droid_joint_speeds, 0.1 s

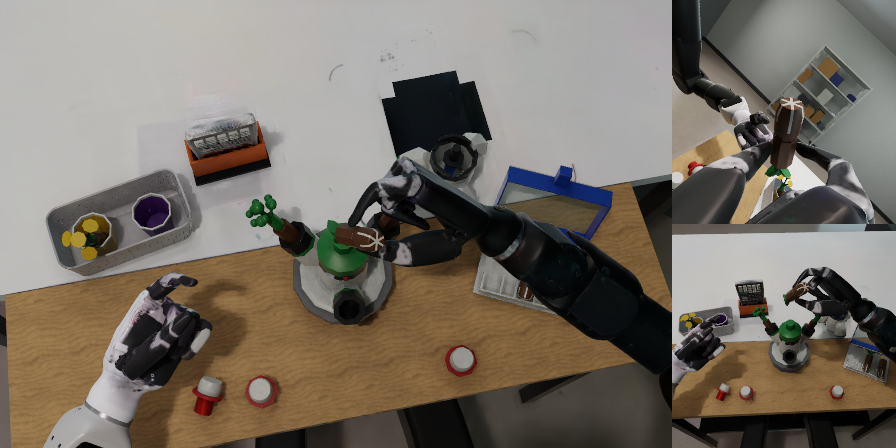R joints -49 -34 42 -2 30 -19 1, 419 6 318, -27 96 0, 71 20 67, 20, tips 1 95 167, 0 137 178, -12 94 122, -29 102 125, -46 105 121. L joints -11 33 -5 -19 -84 24 -3, 397 186 251, 2 -72 70, 97 -16 -19, 29, tips -2 105 158, -3 159 162, 11 110 106, 31 106 108, 49 108 108. Camera 181 63 1005, 34 -5 -94, -15 -99 0

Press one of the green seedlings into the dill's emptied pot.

[0.11, 0.29, -0.16, 0.13, 0.03, -0.04, -0.01, 1.00, 0.000, 0.000, 0.000, 0.000, 0.000, 0.000, 0.000, 0.000, 0.000, 0.000, 0.000, 0.000, 0.000, 0.000, 0.000, -0.25, -0.11, -0.24, 0.10, -0.19, -0.07, 0.07, 0.63, 0.000, 0.000, 0.000, 0.000, 0.000, 0.000, 0.000, 0.000, 0.000, 0.000, 0.000, 0.000, 0.000, 0.000, 0.000]
